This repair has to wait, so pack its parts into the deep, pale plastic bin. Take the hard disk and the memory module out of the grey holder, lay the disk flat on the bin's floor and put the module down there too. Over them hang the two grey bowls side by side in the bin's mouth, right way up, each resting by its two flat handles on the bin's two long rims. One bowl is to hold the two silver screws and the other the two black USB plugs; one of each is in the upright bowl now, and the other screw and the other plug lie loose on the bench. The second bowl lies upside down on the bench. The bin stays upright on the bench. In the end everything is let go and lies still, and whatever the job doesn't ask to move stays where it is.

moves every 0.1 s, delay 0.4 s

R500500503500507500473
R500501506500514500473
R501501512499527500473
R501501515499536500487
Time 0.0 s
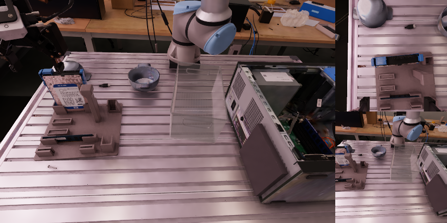C546 R428566340498600502600502502087

R501501518499544500500
R501502519499546500500
R501502520498547500500
R501501520498548501500
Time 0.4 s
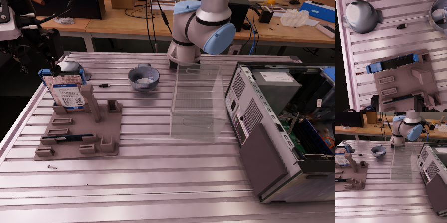C546 R429567344499600502596502474060

R501501518499545500500
R501501517499543500500
R500501514499535500500
R500500513499530501500
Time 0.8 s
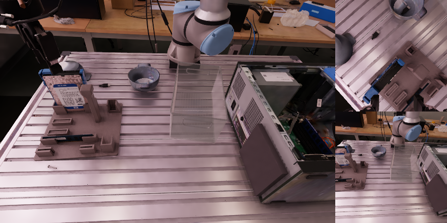C546 R429568351500600501565501424060

R500500509499520500500
R500500506499515500500
R500500502500507500500
R500499501500503500500
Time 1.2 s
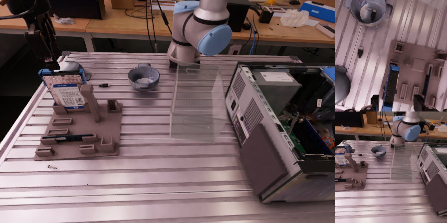C546 R429568357500600501522500403060

hold
hold
hold
hold
